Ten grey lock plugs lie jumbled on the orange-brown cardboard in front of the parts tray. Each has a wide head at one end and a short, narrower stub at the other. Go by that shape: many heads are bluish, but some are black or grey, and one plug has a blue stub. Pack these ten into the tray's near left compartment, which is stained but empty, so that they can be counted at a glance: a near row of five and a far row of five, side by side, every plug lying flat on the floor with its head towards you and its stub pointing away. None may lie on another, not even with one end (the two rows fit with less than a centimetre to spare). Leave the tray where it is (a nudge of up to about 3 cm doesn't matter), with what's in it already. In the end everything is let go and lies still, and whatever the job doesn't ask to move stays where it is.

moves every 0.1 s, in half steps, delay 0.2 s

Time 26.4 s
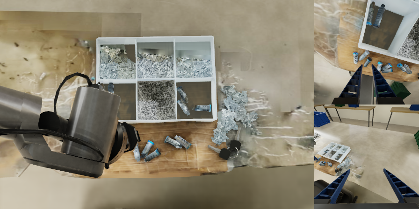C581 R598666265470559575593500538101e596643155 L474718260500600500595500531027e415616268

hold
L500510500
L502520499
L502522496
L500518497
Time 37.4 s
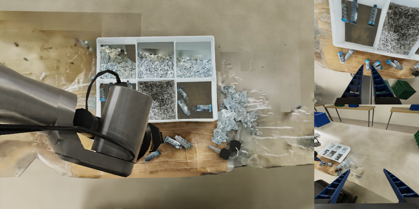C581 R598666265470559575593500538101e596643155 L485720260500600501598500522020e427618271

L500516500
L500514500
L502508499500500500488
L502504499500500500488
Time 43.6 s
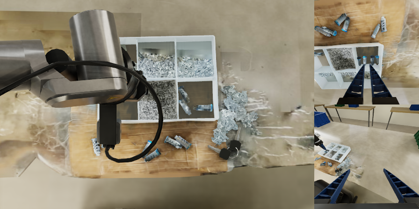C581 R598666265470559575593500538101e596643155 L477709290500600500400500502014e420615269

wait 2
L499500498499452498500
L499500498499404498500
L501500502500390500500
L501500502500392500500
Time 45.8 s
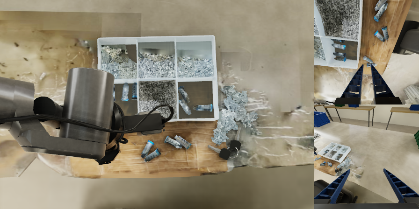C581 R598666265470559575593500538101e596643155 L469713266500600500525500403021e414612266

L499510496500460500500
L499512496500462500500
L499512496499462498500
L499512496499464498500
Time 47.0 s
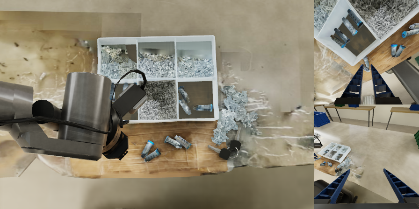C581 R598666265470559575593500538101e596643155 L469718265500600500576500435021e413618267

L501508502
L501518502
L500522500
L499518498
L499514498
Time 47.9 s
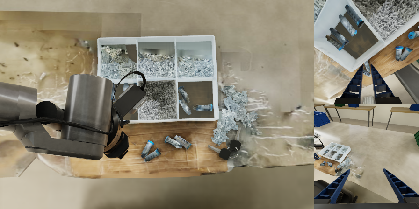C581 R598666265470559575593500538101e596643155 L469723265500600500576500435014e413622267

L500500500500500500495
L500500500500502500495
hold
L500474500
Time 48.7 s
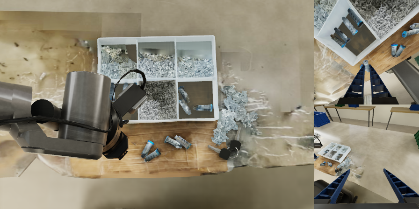C581 R598666265470559575593500538101e596643155 L469715265500600499576500435013e411618266

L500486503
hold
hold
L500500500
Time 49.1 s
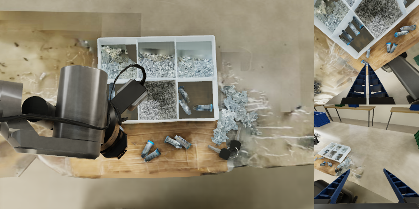C581 R598666265470559575593500538101e596643155 L469710265500600500576500435005e411614265

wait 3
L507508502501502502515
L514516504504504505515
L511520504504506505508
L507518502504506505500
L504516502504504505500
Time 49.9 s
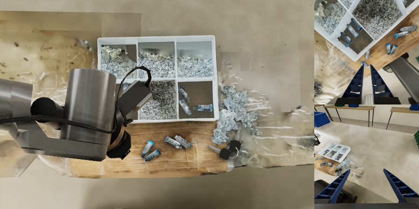C581 R598666265470559575593500538101e596643155 L471712266498600502574503433019e414615267

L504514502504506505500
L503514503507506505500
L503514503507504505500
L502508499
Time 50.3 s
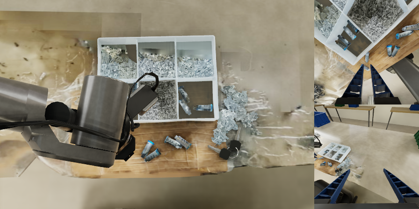C581 R598666265470559575593500538101e596643155 L472715266495600506571508430019e418617269

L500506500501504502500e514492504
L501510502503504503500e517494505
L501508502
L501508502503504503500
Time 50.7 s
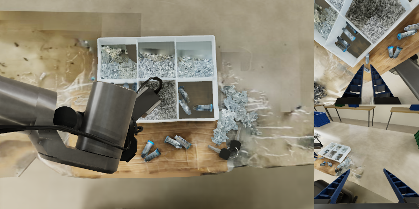C581 R598666265470559575593500538101e596643155 L472716266493599508569510428019e421617270

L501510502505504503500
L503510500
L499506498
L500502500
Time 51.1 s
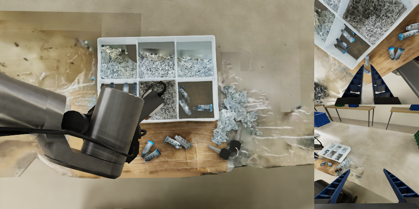C581 R598666265470559575593500538101e596643155 L473718267492599510567513427019e423617270

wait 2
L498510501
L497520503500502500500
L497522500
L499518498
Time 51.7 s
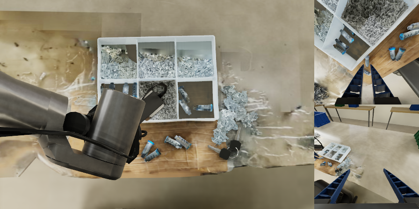C581 R598666265470559575593500538101e596643155 L472720267492599510566513426019e423618271

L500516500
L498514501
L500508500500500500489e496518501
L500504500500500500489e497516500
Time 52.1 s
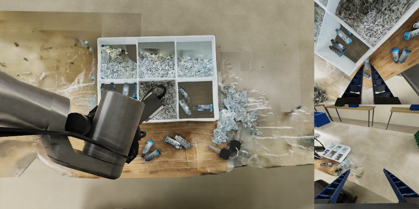C581 R598666265470559575593500538101e596643155 L472723267492599510566513426019e423620271

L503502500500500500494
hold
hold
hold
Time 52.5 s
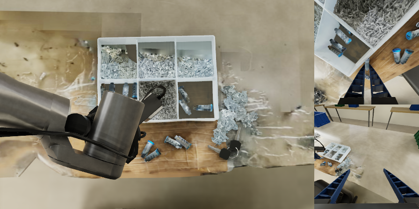C581 R598666265470559575593500538101e596643155 L472723267491599511566514426011e423621271

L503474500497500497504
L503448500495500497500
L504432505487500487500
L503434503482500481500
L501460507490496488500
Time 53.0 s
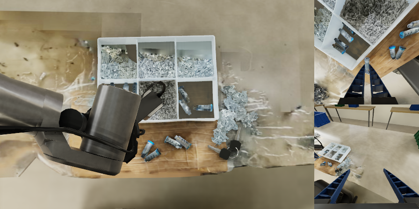C581 R598666265470559575593500538101e596643155 L472715266495600504565507425011e419618269

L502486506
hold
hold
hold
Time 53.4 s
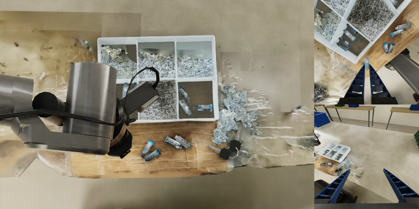C581 R598666265470559575593500538101e596643155 L472710267500600500567500426011e414614267

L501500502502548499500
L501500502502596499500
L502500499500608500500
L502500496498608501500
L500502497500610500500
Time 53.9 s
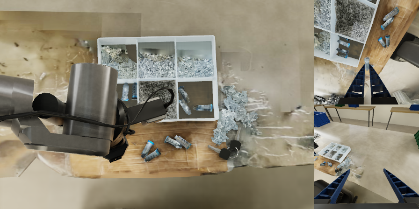C581 R598666265470559575593500538101e596643155 L472710267501600500517500401011e414614267

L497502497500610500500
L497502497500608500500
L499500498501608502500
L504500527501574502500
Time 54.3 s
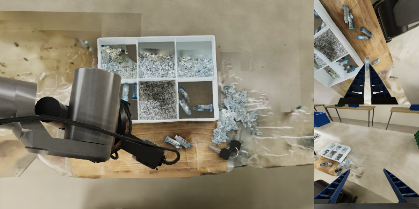C581 R598666265470559575593500538101e596643155 L472710267501600499438500421011e415614267

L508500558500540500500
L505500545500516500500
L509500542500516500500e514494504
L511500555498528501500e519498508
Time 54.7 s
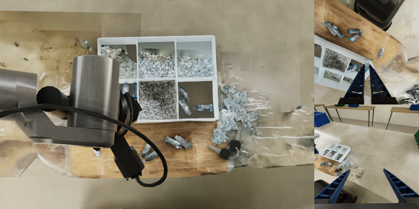C581 R598666265470559575593500538101e596643155 L473710275500600500413500450011e416614267

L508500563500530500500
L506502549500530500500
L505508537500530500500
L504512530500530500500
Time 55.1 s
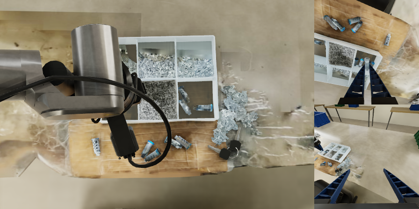C581 R598666265470559575593500538101e596643155 L475710286500600500404500471011e418614268

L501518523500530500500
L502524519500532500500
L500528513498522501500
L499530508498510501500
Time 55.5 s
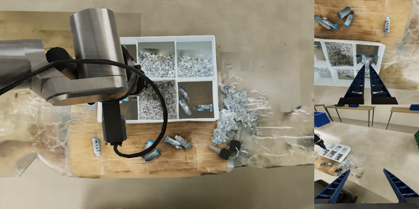C581 R598666265470559575593500538101e596643155 L476712292500600500400500495011e420617269

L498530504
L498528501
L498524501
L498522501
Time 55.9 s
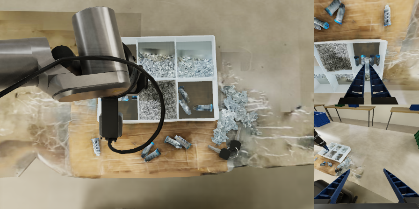C581 R598666265470559575593500538101e596643155 L476718294500600500400500499011e421620270

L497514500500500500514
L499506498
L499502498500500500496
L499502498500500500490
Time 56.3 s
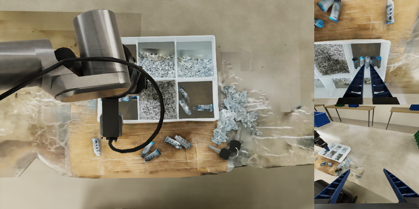C581 R598666265470559575593500538101e596643155 L476720294500600500400500499023e421622270

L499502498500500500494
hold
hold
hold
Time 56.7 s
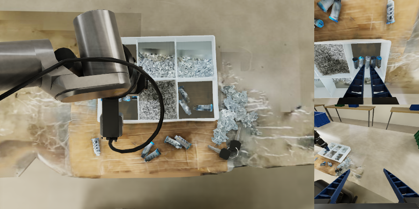C581 R598666265470559575593500538101e596643155 L475720294500600500400500499013e421621270

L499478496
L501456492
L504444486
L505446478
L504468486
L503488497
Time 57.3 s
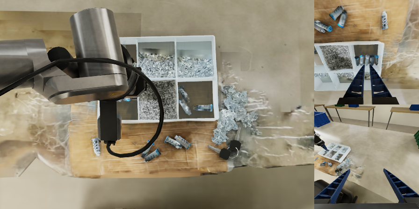C581 R598666265470559575593500538101e596643155 L475711290500600500400500499013e419617269

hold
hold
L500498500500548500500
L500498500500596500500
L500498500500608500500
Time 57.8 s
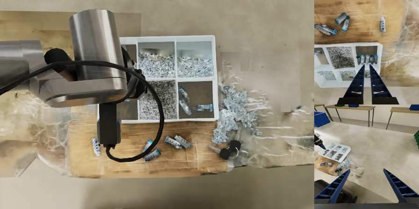C581 R598666265470559575593500538101e596643155 L476710290500600500401500514013e418616269

L500500500500608500500
L500500500500608500500
L498500501501606502500
L488498476500576500507
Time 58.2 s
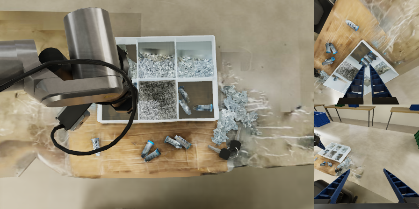C581 R598666265470559575593500538101e596643155 L476710290500600500444500583013e416616268

L477498446500546500507
L474500433500538500500
L473502435500540500500
L474502443500540500500
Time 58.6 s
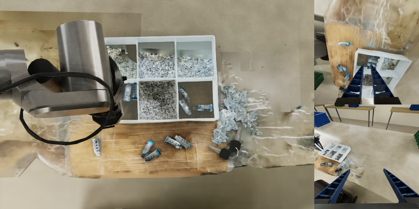C581 R598666265470559575593500538101e596643155 L473709281500600501485499599020e412615266

L477504449500538500500
L484506461500538500500
L486508467500540500500
L489512473500540500500
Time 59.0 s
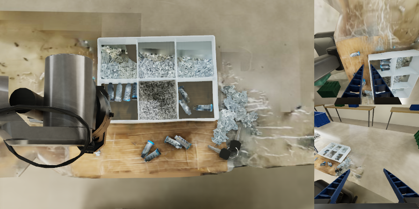C581 R598666265470559575593500538101e596643155 L468710271500600501514499599020e406614263

L490514475498538501500
L492514478498538501500
L493514482499538498500
L494512487499538498500
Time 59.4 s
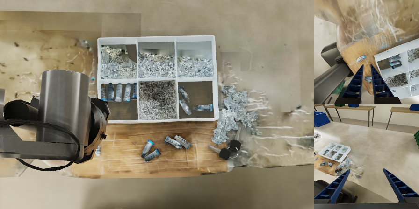C581 R598666265470559575593500538101e596643155 L466712266500600501542499591020e405615262

L494510489500538500500
L497508490500538500500
L497510490500538500500
L498510491500540500500
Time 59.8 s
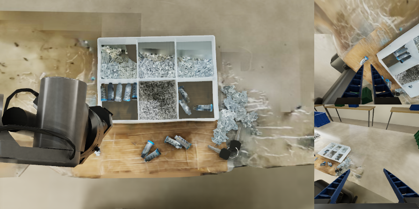C581 R598666265470559575593500538101e596643155 L465714264500600500566499575020e404615262

L498510491500540500500
L501506494500522500500
L501506494500520500500
L499508493500532500500
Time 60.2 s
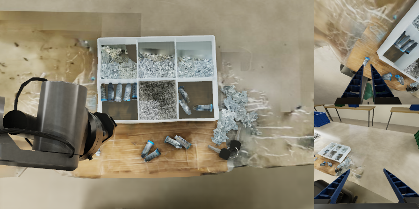C581 R598666265470559575593500538101e596643155 L465716263500600501582499557020e404616262

L498506494498524501500
L498506494498524501500
L499508496500532500500
L500506497500522500500
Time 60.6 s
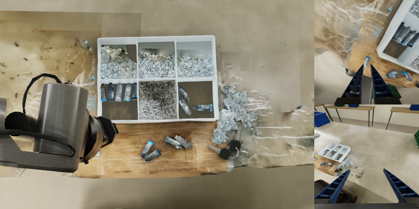C581 R598666265470559575593500538101e596643155 L464717261500600500592500540020e406615262

L500502500500510500500
L498500501
Le497506500
Le489520499
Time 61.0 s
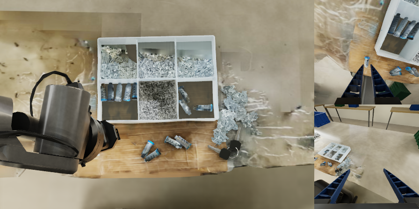C581 R598666265470559575593500538101e596643155 L464718261501600500595499531020e409609263

Le486524499
Le486522499
Le486522499
Le486522499
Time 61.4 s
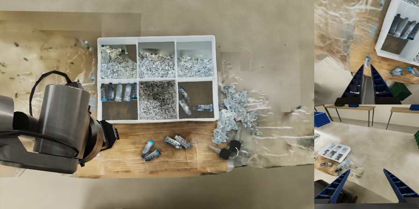C581 R598666265470559575593500538101e596643155 L464718261501600500595499531020e410608263

Le486524499
Le484524500
L500508500
L500518500
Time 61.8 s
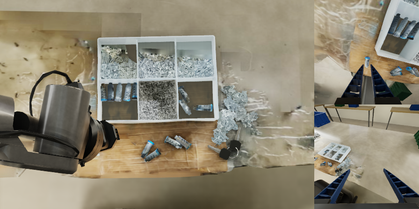C581 R598666265470559575593500538101e596643155 L464718261501600500595499531020e411608264

L498520501
L500518500e484542503
L500514500e480544501
L502512499
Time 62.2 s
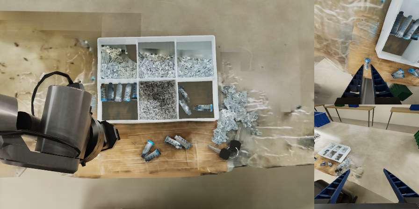C581 R598666265470559575593500538101e596643155 L464721261500600500595500530020e411611264

L500506503500498500488
L500502503501498502488
L500502500500500500494
hold
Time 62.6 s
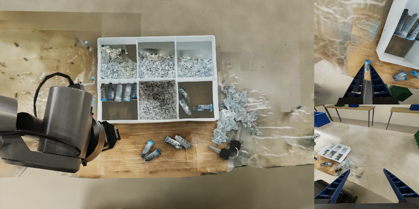C581 R598666265470559575593500538101e596643155 L464723261500600500595500531012e409615264

hold
hold
L503472503500496500490
L504446507500492500490
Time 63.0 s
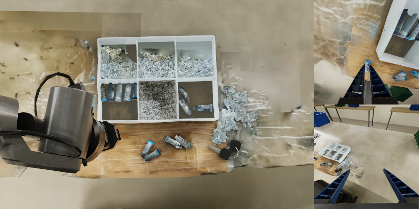C581 R598666265470559575593500538101e596643155 L464723261500600500595500530012e409614264

L509432521503482500504e485468484
L511434527503474500500e483480485
L510462518502482499500
L503486510
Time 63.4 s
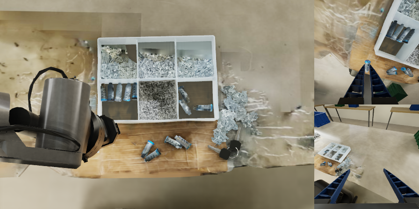C581 R598666265470559575593500538101e596643155 L465711263500600500591501542012e408609262

hold
hold
hold
hold
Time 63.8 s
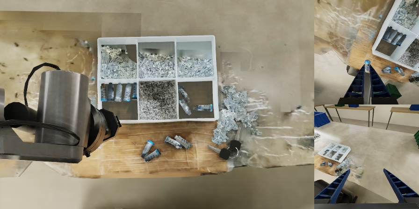C581 R598666265470559575593500538101e596643155 L466710265500600500590500544012e407609262

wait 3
L501500502500452500500
L501500502500406500500
L500500500502394499500
L500502497500394497500
L499502496499394498500
L500500497499392498500
